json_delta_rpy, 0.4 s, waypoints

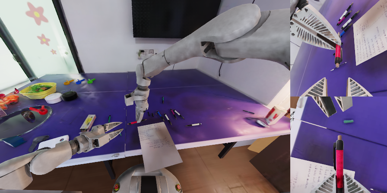R 355 70 115, -5 12 -99, 91 41 0, 9. L 298 179 120, 74 -55 -38, -56 -19 -81, 31. Base. Camera -113 27 610, 84 0 -55, 0 -100 1

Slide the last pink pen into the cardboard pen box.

{"right": {"position": {"x": -0.8, "y": 5.5, "z": 0.1}, "rotation": {"roll": 0.3, "pitch": -0.1, "yaw": 1.9}, "grip": 0.00}, "left": {"position": {"x": 2.7, "y": -7.8, "z": -2.6}, "rotation": {"roll": 0.0, "pitch": 0.3, "yaw": -0.1}, "grip": 0.27}, "base": {"forward": -0.2, "left": 0.1, "turn_left": 0.0}}
